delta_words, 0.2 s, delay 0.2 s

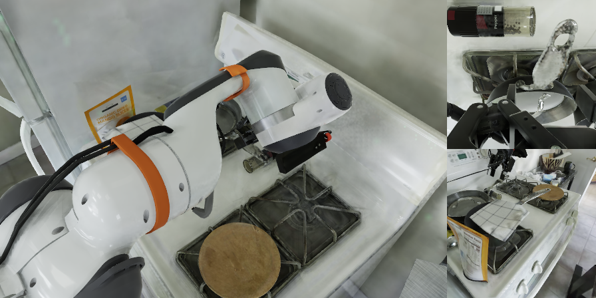R 65 647 620, -39 81 45, -80 -5 -60, 68. Camera 791, 0 74 67, 100 0 0

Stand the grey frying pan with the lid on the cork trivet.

R left 21 down 35 away 24 tipaway 1 cw 2 tipright 2 close 1
